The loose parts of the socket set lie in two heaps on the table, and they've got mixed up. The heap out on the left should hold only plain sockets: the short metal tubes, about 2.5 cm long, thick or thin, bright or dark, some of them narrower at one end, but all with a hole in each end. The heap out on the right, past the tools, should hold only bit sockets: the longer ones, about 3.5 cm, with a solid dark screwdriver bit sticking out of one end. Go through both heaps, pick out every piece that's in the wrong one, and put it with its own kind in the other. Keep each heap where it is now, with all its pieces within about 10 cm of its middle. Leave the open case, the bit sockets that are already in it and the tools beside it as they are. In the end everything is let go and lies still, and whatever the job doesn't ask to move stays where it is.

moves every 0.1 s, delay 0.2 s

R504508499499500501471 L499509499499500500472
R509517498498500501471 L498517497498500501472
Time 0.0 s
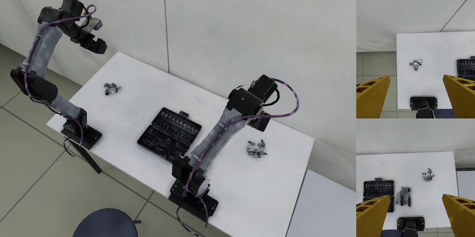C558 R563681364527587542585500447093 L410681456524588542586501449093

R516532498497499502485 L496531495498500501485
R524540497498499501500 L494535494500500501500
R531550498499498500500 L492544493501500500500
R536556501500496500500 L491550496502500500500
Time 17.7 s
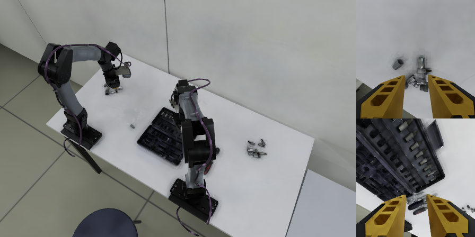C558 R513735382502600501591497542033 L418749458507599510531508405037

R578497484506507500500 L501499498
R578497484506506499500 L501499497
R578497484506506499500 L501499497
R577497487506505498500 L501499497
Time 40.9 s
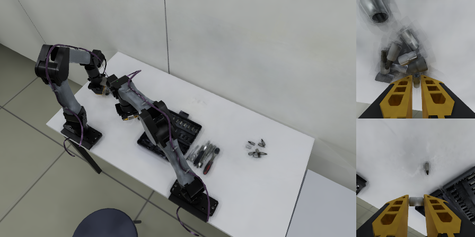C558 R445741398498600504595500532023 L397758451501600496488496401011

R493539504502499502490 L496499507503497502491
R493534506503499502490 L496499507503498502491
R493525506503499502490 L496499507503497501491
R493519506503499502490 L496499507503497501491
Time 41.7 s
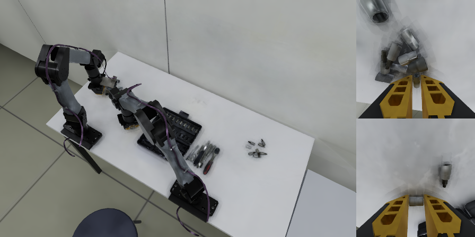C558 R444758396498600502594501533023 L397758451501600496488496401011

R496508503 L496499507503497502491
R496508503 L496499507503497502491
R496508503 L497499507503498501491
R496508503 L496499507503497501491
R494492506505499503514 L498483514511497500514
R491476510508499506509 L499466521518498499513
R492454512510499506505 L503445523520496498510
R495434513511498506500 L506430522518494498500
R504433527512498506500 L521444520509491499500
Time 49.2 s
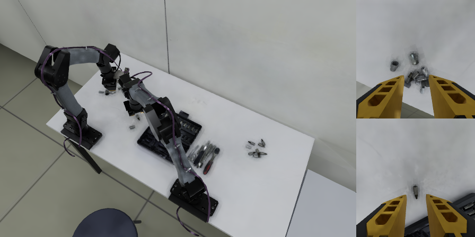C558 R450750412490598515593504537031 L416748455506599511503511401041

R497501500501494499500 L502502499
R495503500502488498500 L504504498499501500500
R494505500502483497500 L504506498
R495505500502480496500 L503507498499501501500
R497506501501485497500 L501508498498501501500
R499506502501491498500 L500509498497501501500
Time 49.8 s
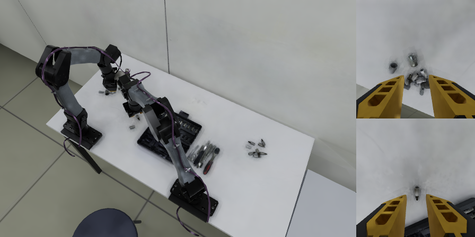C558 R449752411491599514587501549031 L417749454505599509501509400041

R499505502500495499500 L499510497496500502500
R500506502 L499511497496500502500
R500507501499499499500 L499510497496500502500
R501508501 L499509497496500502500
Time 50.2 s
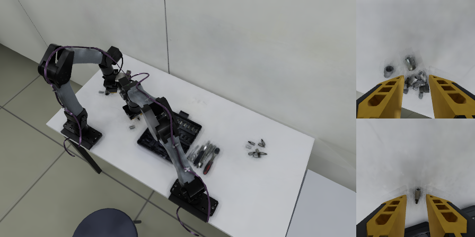C558 R449755411492599512583500555031 L417752454504600506501506400041

R501510499498500498500 L499509497497500502500
R502509499 L499509497497500502500
R502508500498500498500 L499508497497500501500
R502510499 L498508496496500502500
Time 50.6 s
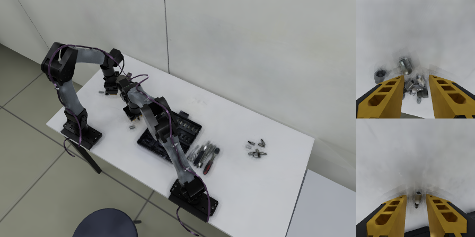C558 R449758411493599511583500556031 L417756452501600502501502400041

R502511499497500498500 L498507497497500501500
R503514497497500498500 L498504497
R504517496496500497500 L499502498
R505518495496500497500 L499503498
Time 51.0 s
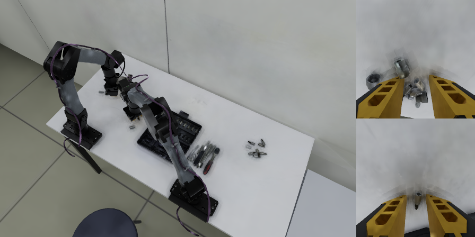C558 R449758411493599511583500556031 L416758452500600499501499400041

R505518495496500497500 L499503498
R505518495496500497500 L499502498
R505518495496500497500 L499503498
R505518495496501497500 L499503498
R505518495496501497500 L499502498
R505518495496501497500 L499503498
R505518495496501497500 L499503498
R505518495496501497500 L499503498
R505518495496500497476 L499502498499500501468
R505518495496500497476 L499502498499500501468
R506518495496501497489 L498503497498500501485
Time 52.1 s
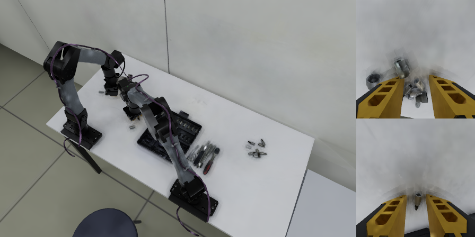C558 R448758411492599511582500557019 L417758452500600500501500400025

R508518495495501496500 L498503497
R508518495495501496500 L498503497
R508518495495501496500 L498503497
R508518494495501496505 L498503497498500501505
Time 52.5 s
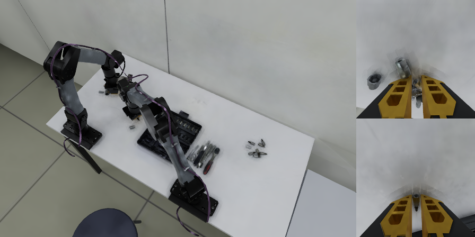C558 R448758411492599511582500557011 L417758452500600500501500400013

R508518494495501496500 L498502497
R508518494495501496500 L498502497
R508518494495501496500 L498502497
R508518493495501496500 L498502497
R508518493495501496500 L498502497
R509518493495501496500 L498502497
R509518493495501496500 L498502497
R507509495497501498490 L500494501501500499490
R505499497499501499490 L502485504505500497490
R503481500502501502490 L504468508510500494490
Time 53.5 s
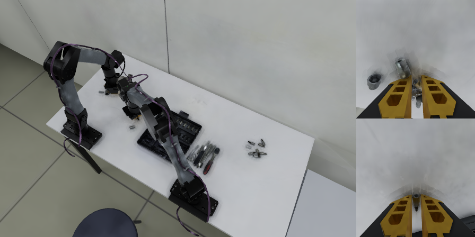C558 R448758412492599512582500557011 L417758452500600500501500400013

R500463503506501504490 L506452513515500492490
R508440501504502503490 L500441523512502494490
R516417499503502502490 L492441529505503497490
R543419494498503499490 L484458541498505501490
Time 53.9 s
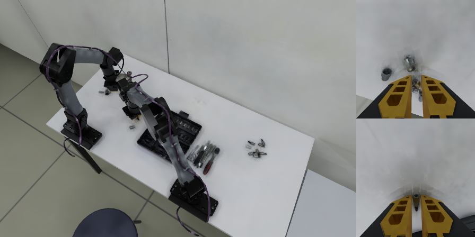C558 R448758412492599512582500557011 L418752454504600508501508400013

R568431487494503496490 L477476546494506503490
R594455479491504494490 L477507532489508505490
R603475473491504495490 L481523517488509505490
R600485467492503497490 L488529502490509503490
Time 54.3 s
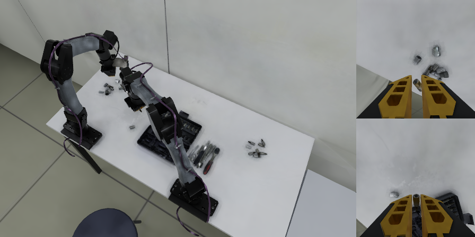C558 R457740413492599514583499555011 L414741470504599511500511401013

R591484470496501499490 L493528498493508502490
R585480477500500501490 L496523501498506500490
R583480482502499502490 L497524502500504500490
R583481483503499502490 L498520503
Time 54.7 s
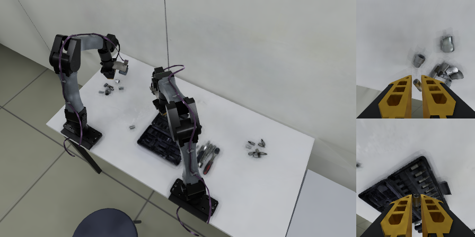C558 R491739405499600503587499549011 L411752472500600498493498400013

R582484483502499502490 L498516505
R581485481502499502490 L499508506503501499490
R580485480502499502490 L498503505503501499490
R580486478502498502490 L498503503
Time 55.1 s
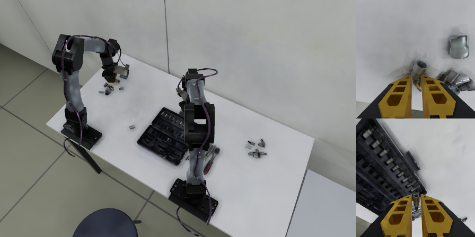C558 R520738400500600502590499544011 L411758471499600497491497400013

R579485478502498502490 L498503504
R577485479501498501490 L498503504
R577484481501498501490 L498503504
R577489481499498502490 L498503504
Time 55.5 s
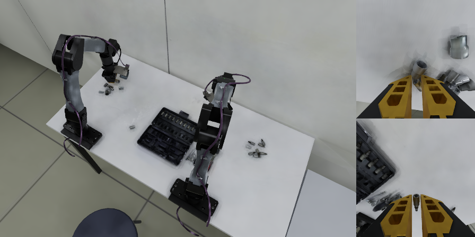C558 R549737394501600503592498540011 L411758471499600497491497400013

R575494476496498503490 L498503504
R568501475495498504490 L498504503
R561504476496498504490 L498503504
R540519479496498504490 L498503504
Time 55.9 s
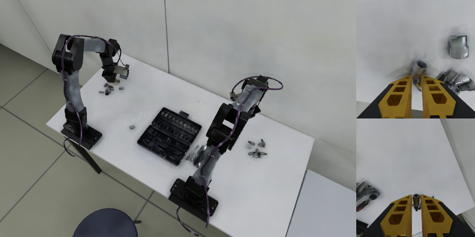C558 R582736390504600505593494536011 L411758471499600497491497400013

R524532483496498504490 L498504503
R508539489496499504490 L498503503
R502543495 L498503504
R499539496 L498503504
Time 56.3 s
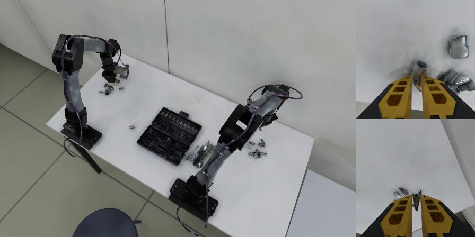C558 R594743385502600502593497536011 L411758471499600497491497400013

R500533498 L498503503
R502524500 L498504503
R502518500 L498504503
R501511498 L498503504
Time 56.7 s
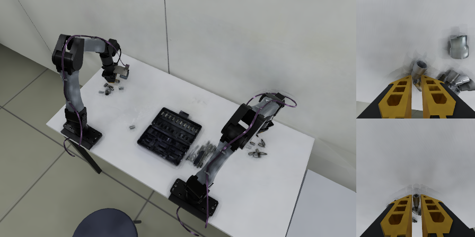C558 R594755385500600500593500537011 L411758471499600497491497400013

R499506497 L498504503
R498504496 L498503503
R498504496 L498504503
R498504496 L498504503
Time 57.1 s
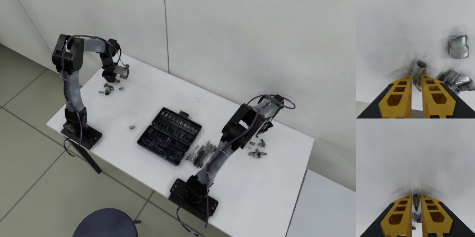C558 R595758385501600501593498537011 L411758471499600497491497400013

R498504495 L498503504
R497504495 L498504503
R497504496 L498503503
R497504496 L498503503
R497504496 L498503504
R497504496 L498503503
R497504496 L498503503
R497504496 L498504503
R497500497500501501514 L499488509507501497514
R498495498501501500510 L501473514512501496513
R499490499502501499508 L502452513514503495510
R498485499503501499500 L502433511515505495500
R499479500504501498500 L508437489512508496500
R499473501505501497500 L513451468507511498500
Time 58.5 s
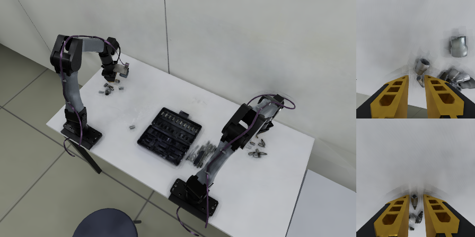C558 R596758386503600502593496537021 L411751473502600506490506401024

R500466502506501496500 L513476456502513499500
R502460504507501495500 L512497450499514501500
R504453505508510495500 L504510466498510501500
R503451504508519496500 L501513484501508500500
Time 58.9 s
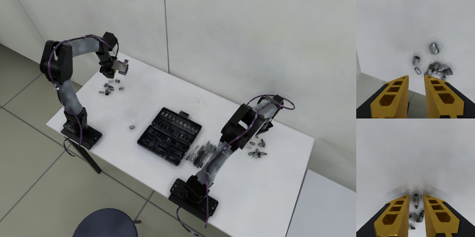C558 R595757385504600503593495537021 L415742465505599511481512402024

R501451501508531499500 L501509500504505498500
R499450499507540501500 L503507506506504497500
R496451493507548502500 L503501508506503497500
R493454488507553503500 L503498507505502498500
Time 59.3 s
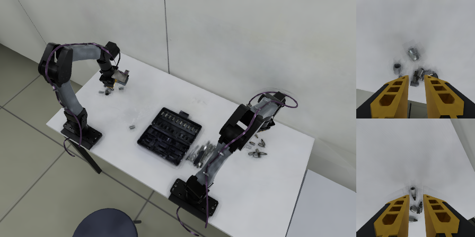C558 R596752386507600506597492522021 L415749457503600506475507403024

R491460482507559504500 L503496506504502498500
R489468477507562505500 L502496504503502499500
R487476473507566507500 L501496503502502499500
R487480474507567507500 L501496503
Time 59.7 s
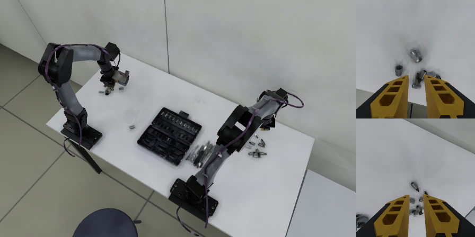C558 R595745385509599507596493474021 L415750458504600509475510404024

R489479478508568505500 L501496503
R490478481508568504500 L501496503
R493479484509567503500 L501496503
R495482487509566502500 L501496503
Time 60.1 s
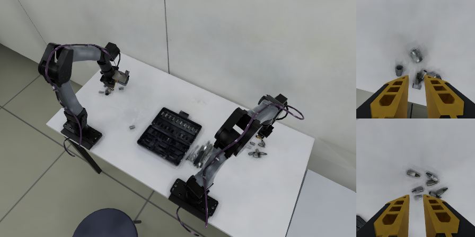C558 R591745377506600504564499423021 L415750458504600509474510404024

R497486490509564501500 L501496503
R499489495509561501500 L501496503
R502490499509556500500 L501496502
R503490501509552499500 L501496502
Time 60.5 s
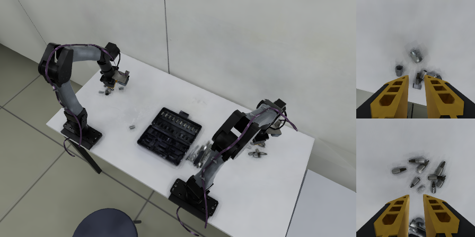C558 R588746371504600502502502400021 L415750458504600509473510404024

R504490502508542498500 L501496502
R503490502507533498500 L502496502
R504489503507522498500 L502496502
R503490503506514498500 L501496502
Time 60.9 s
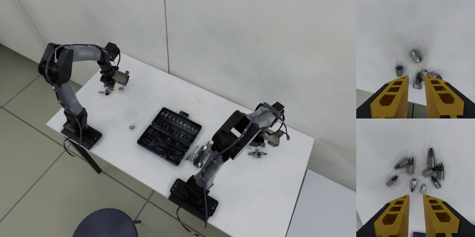C558 R588749371505600503462504408021 L415750458504600509472510404024

R503490502505509498500 L501496502
R503491502505506498500 L501496502
R502491502504505498500 L502496502
R502492501504504498500 L501496502
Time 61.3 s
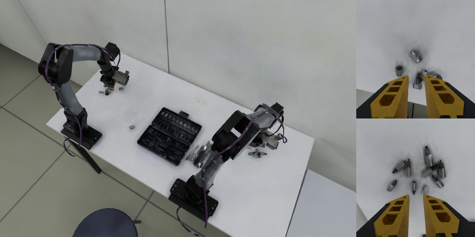C558 R588751371506600504454506411021 L415750458504600509472510404024

R502491501504504499500 L501496502
R501491501504503499500 L501496502
R502490502504503499500 L502496502
R501490501503503499500 L502496502
